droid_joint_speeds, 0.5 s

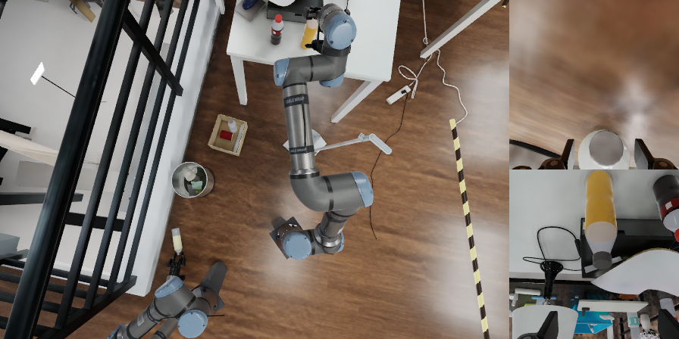R joints -118 -122 -47 -51 81 187, 696 -843 1048, 59 -48 -65, 63 77 0, 88. L joints 8 -196 -105 -11 56 -52, 260 454 32, 63 -47 -62, 40 88 -26, 58. Camera 302 -260 1837, 8 -6 -99, -58 -82 0

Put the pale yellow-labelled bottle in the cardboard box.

[0.00, 0.00, 0.00, 0.00, 0.00, 0.00, 0.00, 0.00, 0.00, 0.01, -0.01, 0.00, 0.00, 0.81]
